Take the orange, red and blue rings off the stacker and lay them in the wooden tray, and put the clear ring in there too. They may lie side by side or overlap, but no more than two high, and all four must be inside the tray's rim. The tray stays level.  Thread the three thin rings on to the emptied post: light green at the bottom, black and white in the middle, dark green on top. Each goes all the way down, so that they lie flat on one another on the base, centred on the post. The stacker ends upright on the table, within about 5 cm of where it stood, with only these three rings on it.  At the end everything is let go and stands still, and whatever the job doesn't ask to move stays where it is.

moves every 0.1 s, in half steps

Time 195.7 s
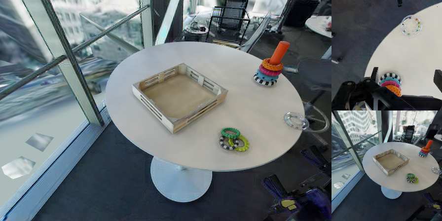C547 R636547362501600506403503475088e652445245

R489504513501496492493
R478508528503494486493
R461516549506490474483
R451524568508488465489
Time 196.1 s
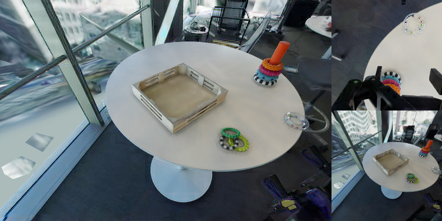C547 R632548365508599508405510471073e651445248

R456522563506490470492
R455528569508488469488
R457528577510488467488
R465522569508490471490
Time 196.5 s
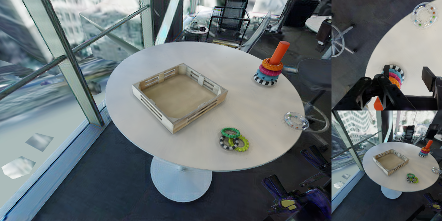C547 R625552373523597513410526465057e645446258

R457524571510490469489
R453524577512488467489
R459520569510490471492
R455524571512490471492
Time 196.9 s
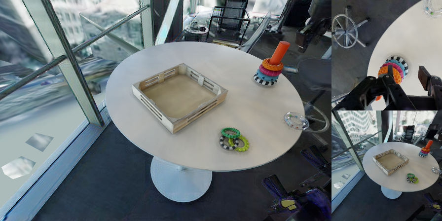C547 R618557381535592520417540461044e640448268

R453524575514488467492
R462518565512490471495
R457520567512490469500
R455520571514490467500
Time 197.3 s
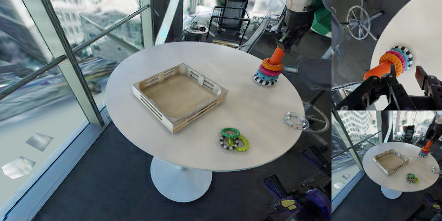C547 R612561389545584529427554458037e634451277

R462514565514492471500
R468522560512494473500
R480524556512496477500
R488524553511496479500
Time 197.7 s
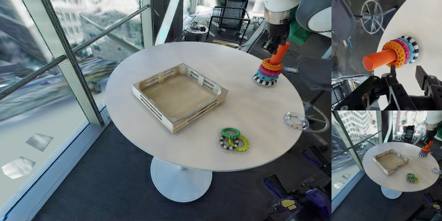C547 R606565397553577536436564457037e628456285

R491520547509496483500
R496510536507498487500
R504508528505502490500
R509504521505502492500
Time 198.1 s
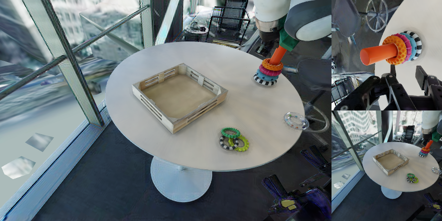C547 R605569400555574538440567457037e626459289

R511504519506502494500
R511506517506502494500
R511508515504502496500
R509510517
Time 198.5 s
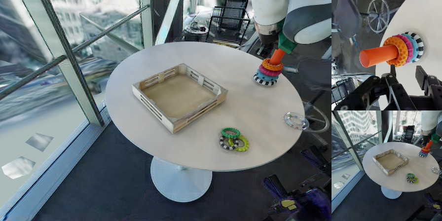C547 R607571401556573538440568458037e625460290

R507506518
R505502516
R501498516
R501496514
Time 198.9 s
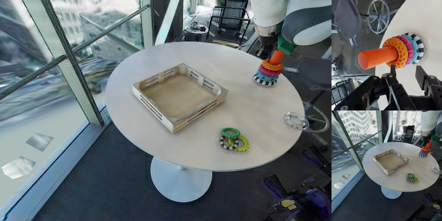C547 R608572401557573537440568458037e625461291

R501496514
R501496514
R501496512
R499498508
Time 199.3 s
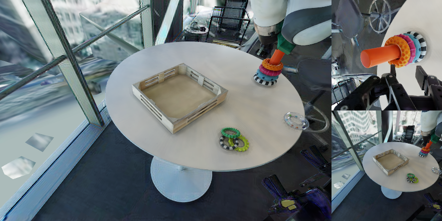C547 R608572403557572539441569459037e625461291

R498500504
hold
hold
hold
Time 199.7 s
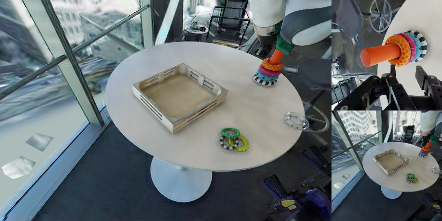C547 R608572403557572539441569459037e624461292

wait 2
R507516508
R513534517
R522556523
R528570524
R530576526
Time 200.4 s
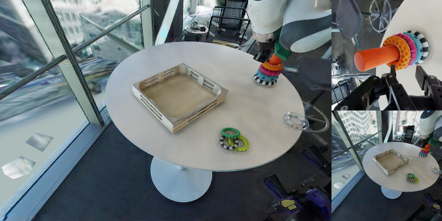C547 R611579406558572539441570459037e623464295

R530578526
R528568526
R528558524
R524544522
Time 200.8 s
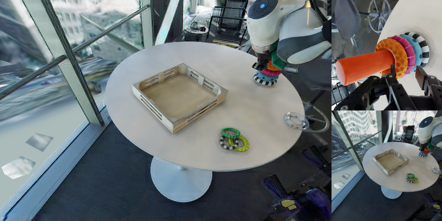C547 R615589409558572539442570459037e622469300

R519532519
R517524517
R515520515
R511514511
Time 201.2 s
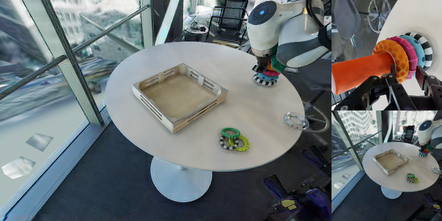C547 R618593411558571539442570459037e622471303

R507510508
R504506506500500502470
R502504504500500502470
R502504502500500502474
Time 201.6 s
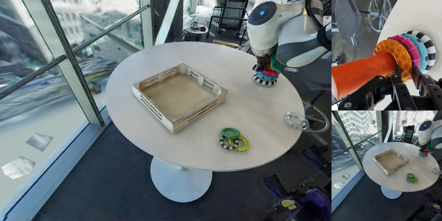C547 R618593412558571540442570459024e622472303

R504510494498502502483
R501510492498502502484
R499510492498500502484
R505492484
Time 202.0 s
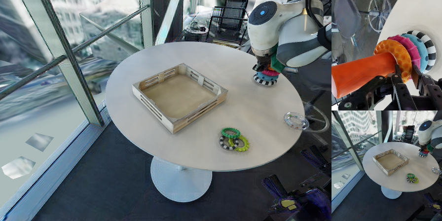C547 R618593413558571540441570460024e622471303

R510476473
R510454469
R508434467
R504400472
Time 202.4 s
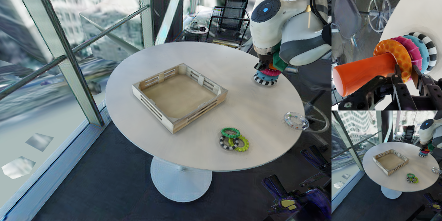C547 R619590412557571540441570460024e623469302

R504376474
R506362472
R508358469494502498490
R504364478492502499490
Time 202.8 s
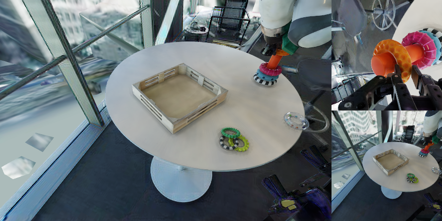C547 R618573413557571542440570461024e626463295

R501372486492500499490
R501410486492500499490
R501444486492500499490
R503474482492502499490
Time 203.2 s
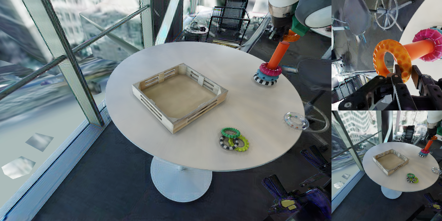C547 R618560413557571542440570461024e628459290

R503488482492502499490
R503488482492502499490
R503488484492502499490
R501488486494500498490
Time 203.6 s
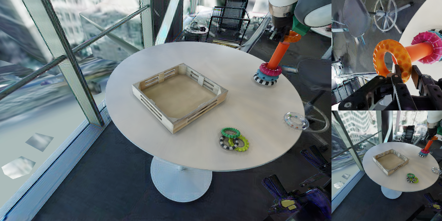C547 R618560412557572540441570460024e629459290

R501486492
R502488494
R502494496
hold
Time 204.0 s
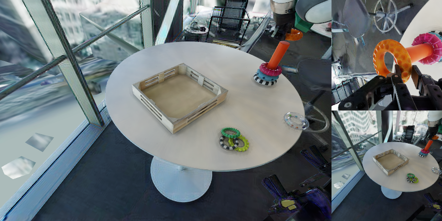C547 R618558411557572539441569459024e629458289

hold
R500504498
R500504498
R500504498
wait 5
R474496498500492500490
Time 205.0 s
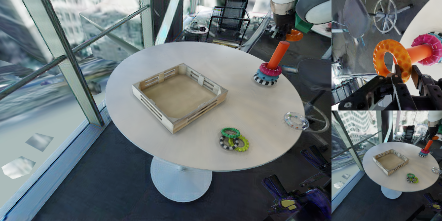C547 R618559411557572539441569459024e629458289

R450494495500484502490
R423492491500476502490
R409490490500470502490
R403490489500468502490
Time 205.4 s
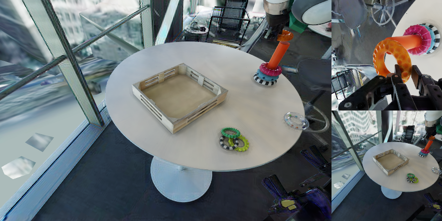C547 R607559409552574544444568452024e628458288

R431492493500474500490
R433494495500472500490
R430494497500470500490
R418496496500466500490
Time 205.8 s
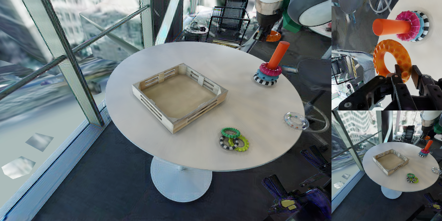C547 R595558407545575549450566444024e626457286

R434494497502474498490
R430500497502472498490
R426504497500470498490
R414510498500466500490
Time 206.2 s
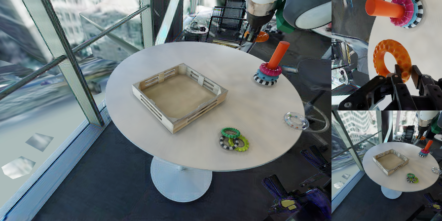C547 R583558405537576553457565438024e625457286

R432510501500472500490
R430522501502470500490
R426532503500468498490
R416542504500466498490
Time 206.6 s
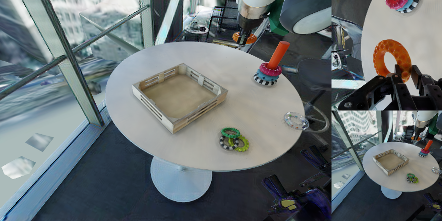C547 R573560403529577557465564432024e624458286

R430538505500472498490
R428544507500472498490
R424548509500470500490
R417556512500466500490
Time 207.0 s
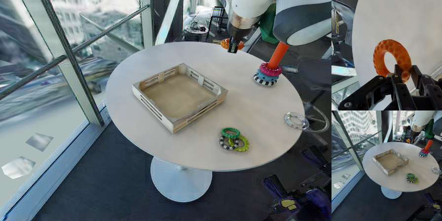C547 R563566401521578559475563426024e621460288

R431548515502474500490
R429550515502474498490
R421554515500470500490
R411558512500466500490
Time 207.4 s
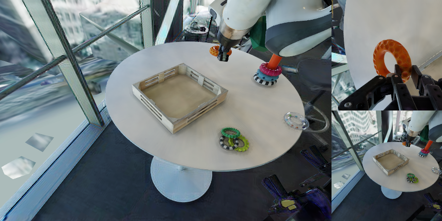C547 R553573400512579560484562423024e619463291

R427550515500472500490
R427554515502472498490
R421556513502470498490
R411562512500468500490
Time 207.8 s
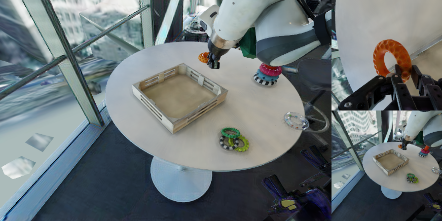C547 R544580398505580560495561421024e615467294

R425552513500474500490
R423556513500472500490
R419558514502470500490
R410564510502466500490
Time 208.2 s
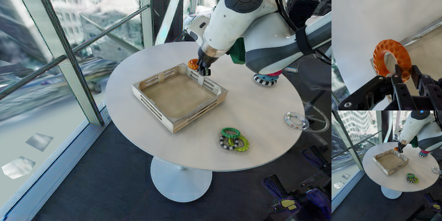C547 R534587397497581559505559420024e612472298

R427554511502472500490
R427562511500474500490
R425568511500472500490
R429566511502474500490
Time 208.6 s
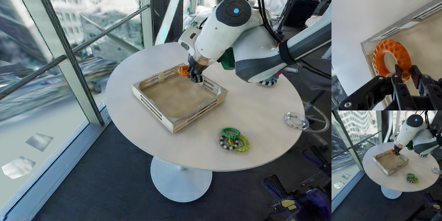C547 R525594396490582557514558420024e609479302

R445570512502480500490
R461572515504486500490
R473568516504490500490
R479566517504494500490
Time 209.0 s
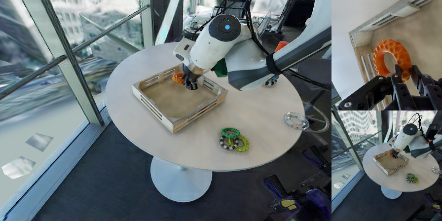C547 R521603396487582556520557420024e606485305

R483548517504496502514
R483532515504498504511
R486500505506498504511
R492476497506498504500
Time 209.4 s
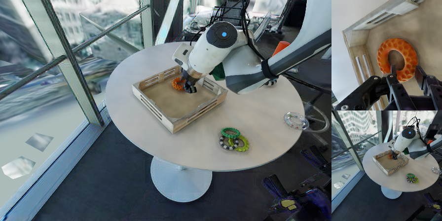C547 R520606396487582555520557420035e605487306

R522460494506510502500
R554446492506520502500
R586450496506530500500
R606456499508536497500
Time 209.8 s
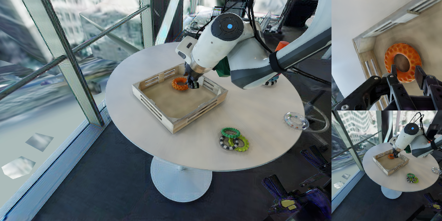C547 R525599397490581558512559420035e606482304

R602466499508536497500
R602472497508536497500
R602472499508538497500
R594474500506534498500
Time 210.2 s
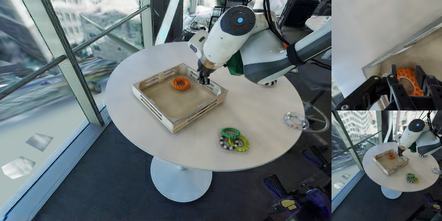C547 R539595399501580560498560420035e609476300

R596472499506536498500
R598470501506538498500
R592474500506536498500
R594474500506536500500
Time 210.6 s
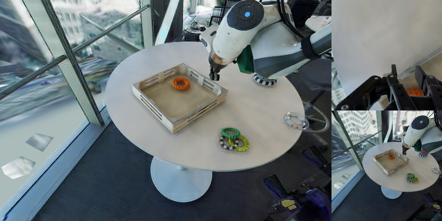C547 R553591401512578561486563423035e612471297

R596476499506538500500
R590480498504536500500
R592480498504538500500
R594482500506538498500
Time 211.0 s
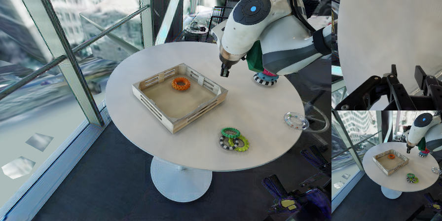C547 R566588402523577560473564428035e614468295

R588484500506536498500
R590488502506536500500
R594490502504538500500
R588492502504536500500
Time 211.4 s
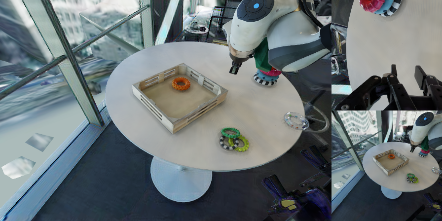C547 R579587403534575556462566435035e616466294

R592494504504536498500
R595496505506538498500
R588498504506536500500
R591498506506536500500
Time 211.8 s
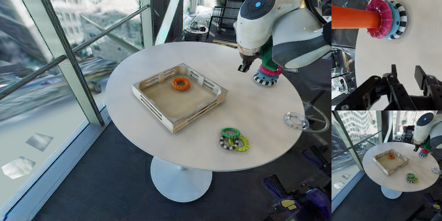C547 R592586404545574551452567444035e617466294

R593498506504538500500
R587498506504536498500
R577506511504530498500
R565512514504526498500
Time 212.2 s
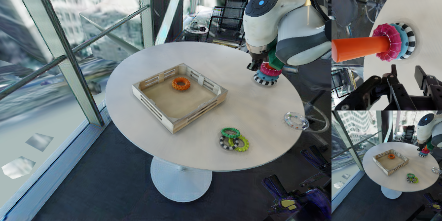C547 R605586405553573543445568452035e619466295

R553518514504522500500
R543522517504518500500
R531522516504514500500
R521524517504510498500
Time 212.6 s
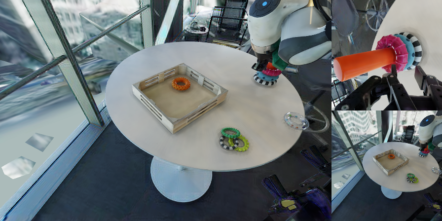C547 R612588405556573539442569457035e620467297

R513526519504506498500
R509526521504506498500
R508526524
R508526526
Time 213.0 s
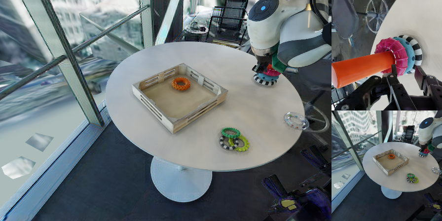C547 R614590405557573538441569457035e619468298

R508526526
R506524524
R504518524
R502514522
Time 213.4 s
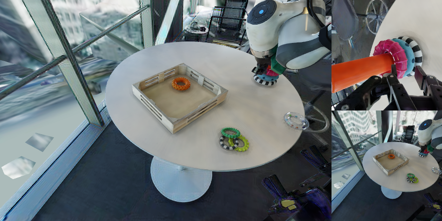C547 R615592406558572538441569458035e619469299

R500510522
R500510522
R500510522
R499510520
